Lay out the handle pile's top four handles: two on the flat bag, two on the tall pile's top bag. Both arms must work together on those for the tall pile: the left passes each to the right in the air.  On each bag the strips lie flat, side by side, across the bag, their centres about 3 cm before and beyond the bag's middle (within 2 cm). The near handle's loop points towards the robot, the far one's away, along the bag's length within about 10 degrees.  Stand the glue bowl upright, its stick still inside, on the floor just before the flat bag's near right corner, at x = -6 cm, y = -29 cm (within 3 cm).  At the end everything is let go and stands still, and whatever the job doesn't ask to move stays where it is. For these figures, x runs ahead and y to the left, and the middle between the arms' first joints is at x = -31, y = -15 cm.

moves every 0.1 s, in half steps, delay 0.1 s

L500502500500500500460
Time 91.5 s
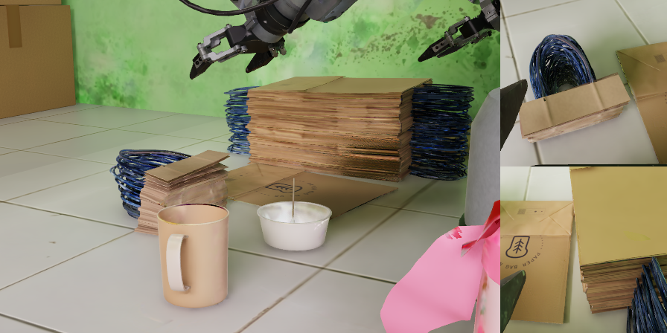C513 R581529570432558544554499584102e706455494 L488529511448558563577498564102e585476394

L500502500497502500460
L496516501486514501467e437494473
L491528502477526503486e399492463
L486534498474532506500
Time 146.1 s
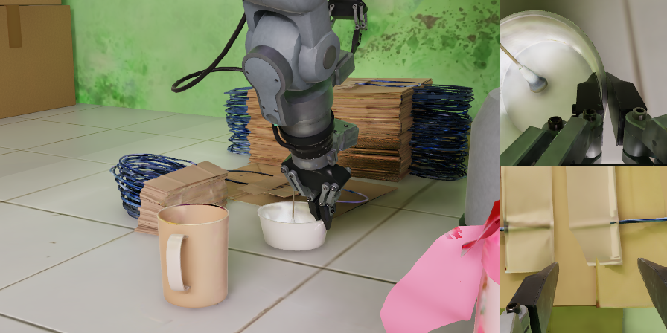C513 R549532637485595471411499546058e619424600 L528579484518586547579515441005e497438401

hold
hold
L498488501
L498478501
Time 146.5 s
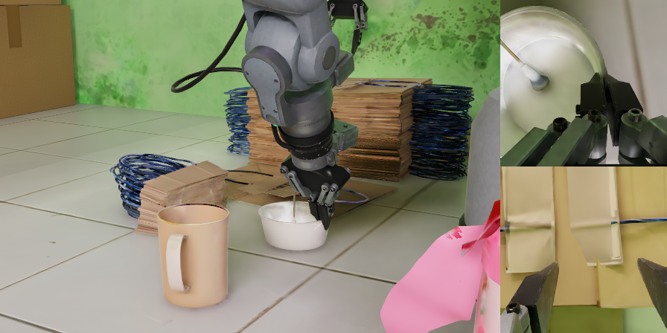C513 R549532637485594471411500546058e619424600 L528579484519586547579515441003e497438401

L498472501
Re490490500 L498474504
Re490490500 L498478504
R505502503 L498480504
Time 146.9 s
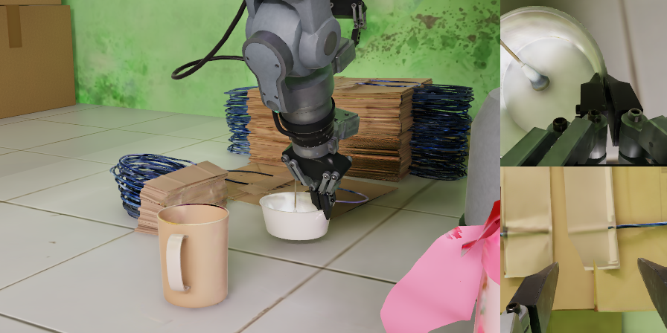C513 R549531637485594471411499546058e618423600 L529575484519586547579515441003e497435399

L497482503
L497482503
L495482504
L497486503
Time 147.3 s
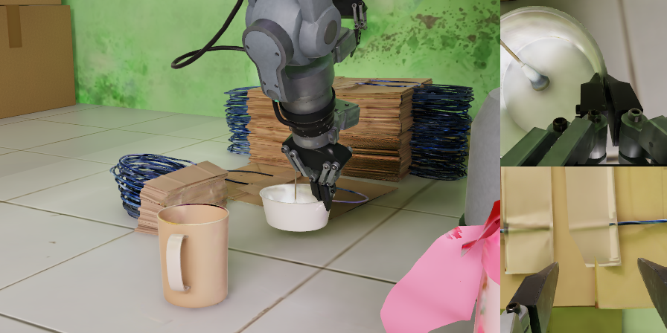C513 R549532637485594471411499546058e618423600 L529572484519586547579515441003e497433398

L497492503
L497496503
L496498501
L497498503
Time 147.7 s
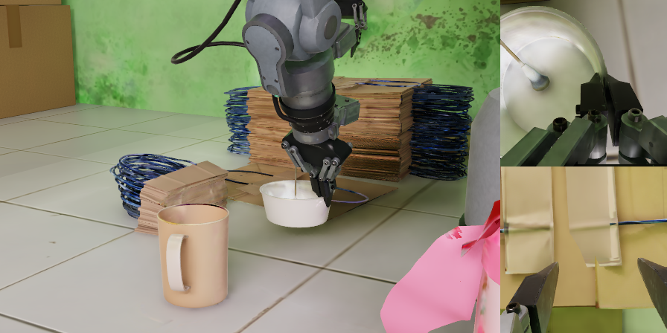C513 R549532637485594471411499546058e618423600 L528571484518586547579515441003e497433397

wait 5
L514500512
L527500524
L549500542
L560500546
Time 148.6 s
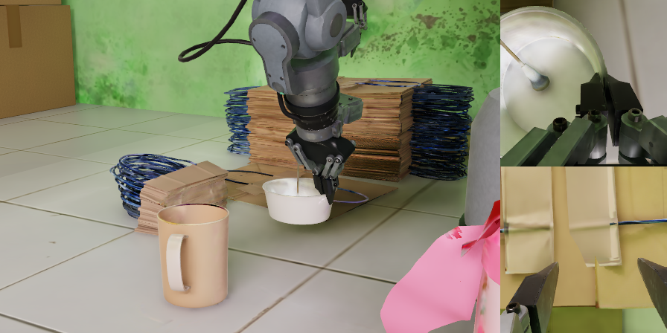C513 R549532637485594471411499546058e618423600 L532571488517586547579516441003e497435400

L566500550
L563500549
L563500549
L564502548e514546524
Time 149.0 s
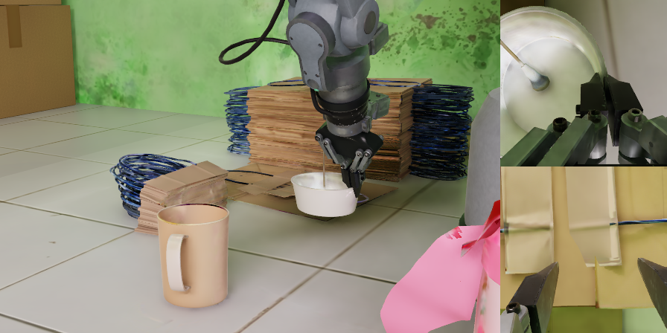C513 R549532637485594471411499546058e618423600 L543571498518586547579516441003e497443406

L564502548e517550525
L564502548
L561500551
L563500549
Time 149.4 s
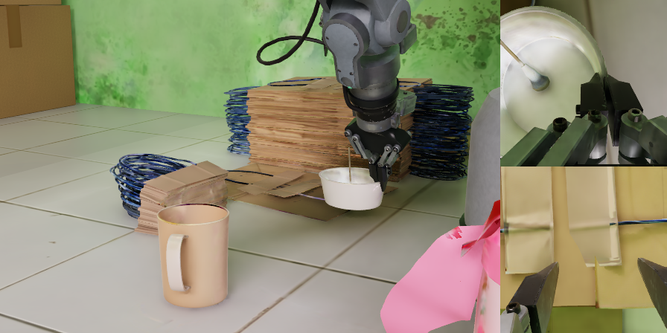C513 R549532637485594471411499546058e618423600 L553571507518586547579516441003e500450411

L562502548
L560502546
L558504546
L559504548
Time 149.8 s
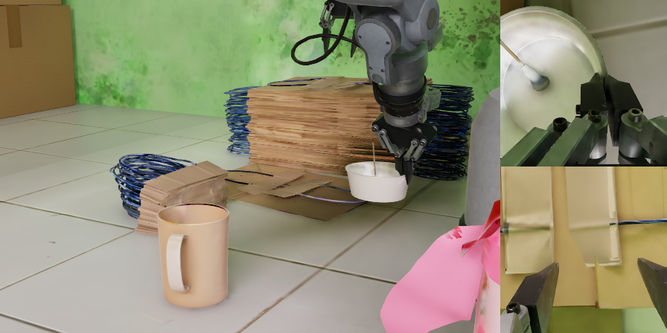C513 R549532637485594471411499546058e618423600 L566571518518586547579516441003e504460421

L560504546
L560504546
L559506548
L558508546
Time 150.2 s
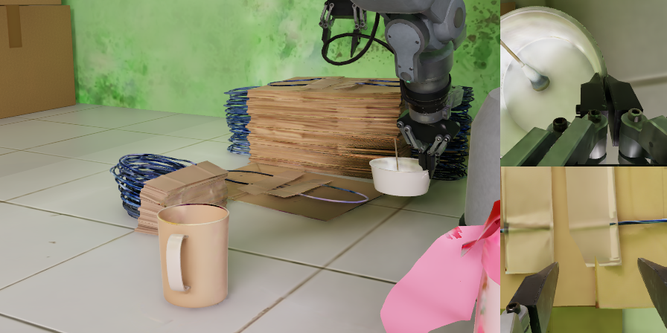C513 R549532637485594471411499546058e618423600 L576572527518586547579516441003e508466429

L534506526
L530510522
L530516525e515514541
L541512529e516514549
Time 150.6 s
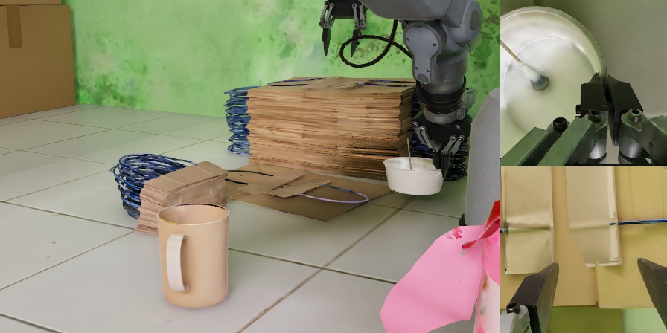C513 R549532637485594471411499546058e618423600 L583573533518586547579516441003e513471435

L520508515
L513512510
L513516510
L519516511e507502531
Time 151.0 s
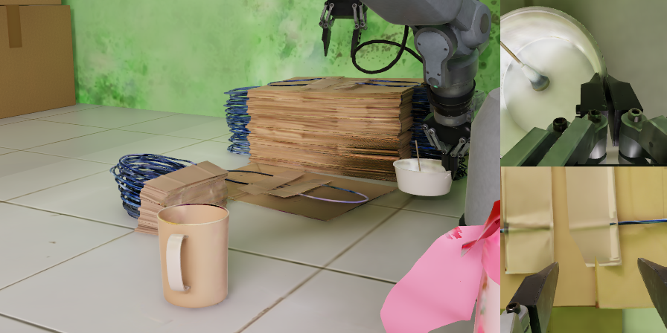C513 R549532637485594471411499546058e618423600 L587575538518586548579516441003e515473442

L515516506e502498532
L511512507
L509512508
L513512507
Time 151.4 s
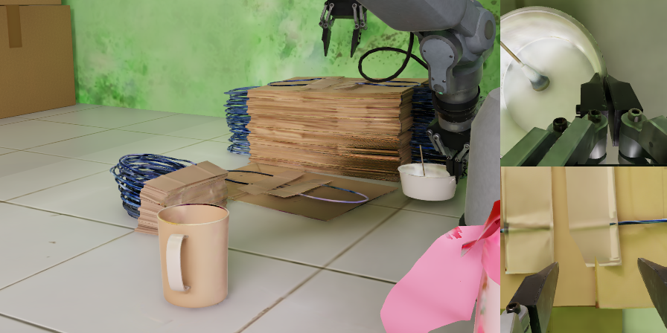C513 R549532637485594471411499546058e618423600 L589578539518586547579516441003e516473447

L515512506e503500526
L511508501e497494525
L503502503
hold
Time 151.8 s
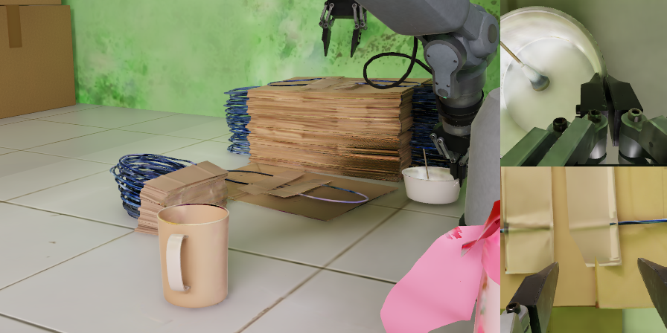C513 R549532637485594471411499546058e618423600 L591579540518586547579515441003e516473449

hold
L504500499
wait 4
L500500500500500500514
L500500500500500500505
hold
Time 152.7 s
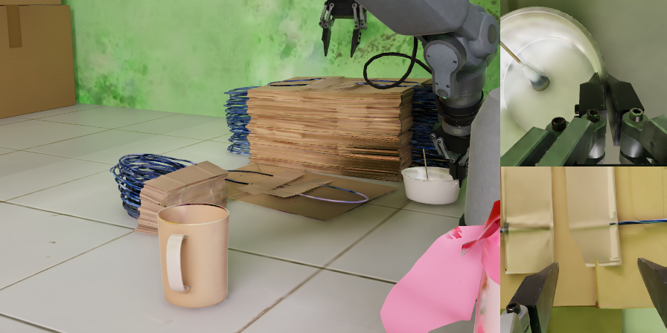C513 R549532637485594471411499546058e618423600 L591579540518586547579515441009e516473450

hold
hold
hold
hold
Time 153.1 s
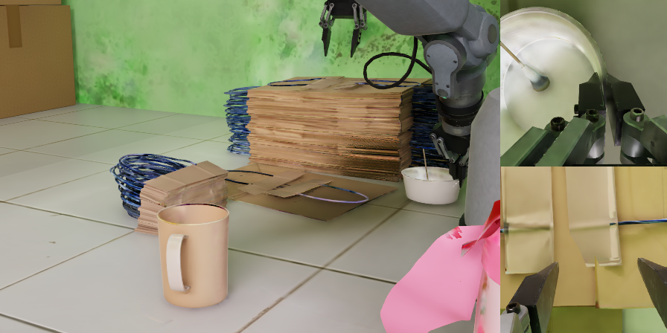C513 R549532637485594471411499546058e618423600 L591579540518586547579515441005e516473450

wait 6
L500500500500500500507
L500500500500500500507
L500496497500500500514
L498490494500500500511
L490458478500500500515e467474494
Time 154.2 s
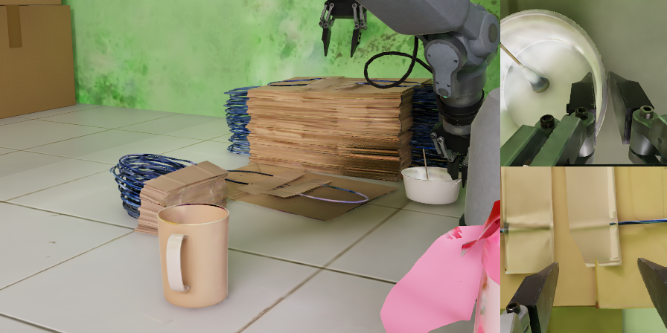C513 R549532637485594471411499546058e618422600 L592578539519586547579515441018e514472449

L481430464501500502510e449460485
L484410461503502500506
L491408461
L495442478
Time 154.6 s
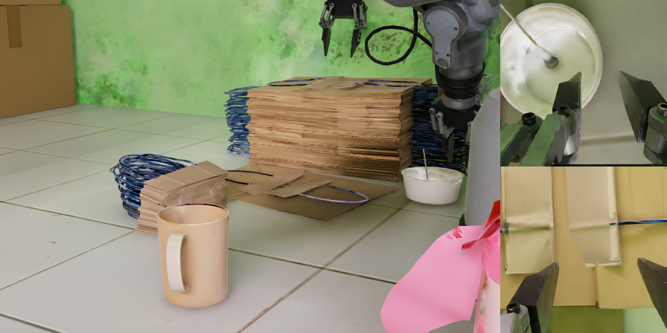C513 R549532637485594471411499546058e618422600 L588566532518586547579516441027e508467446

L500476497e488488502
Le496494511
hold
hold
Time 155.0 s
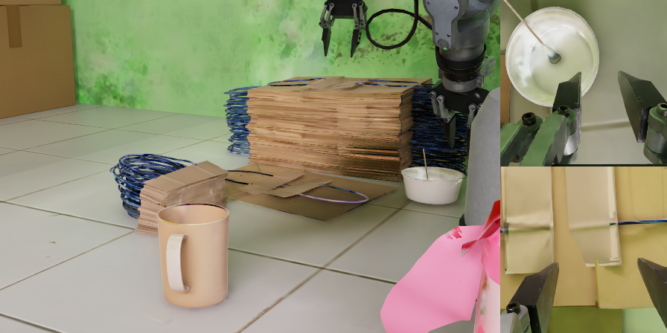C513 R549532637485594471411499546058e618422600 L588561530518586548579516441027e505464444

hold
hold
hold
hold
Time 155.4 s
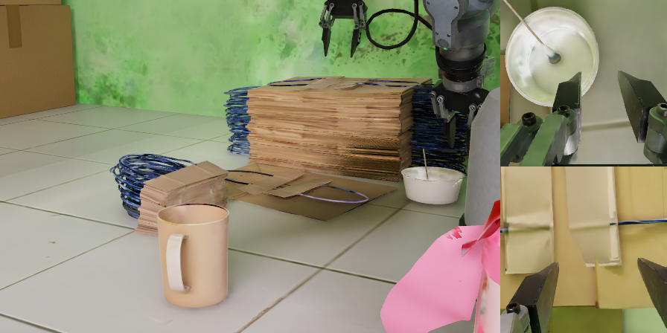C513 R549532637485594471411499546058e618422600 L588561531518586548579516441027e505464444

hold
hold
hold
hold
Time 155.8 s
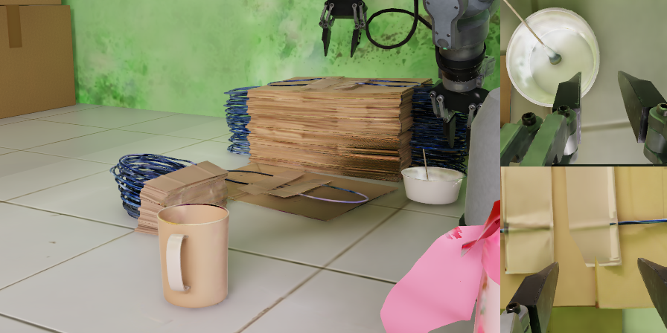C513 R549532637485594471411499546058e618422600 L588560531518586548579516441027e505464444

hold
hold
hold
hold
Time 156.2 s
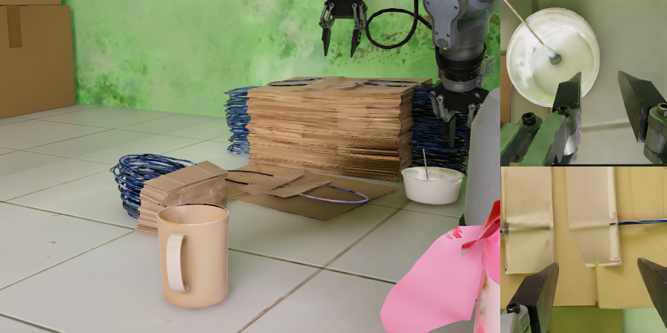C513 R549532637485594471411499546058e618422600 L587560531518586548579516441027e505464444

done
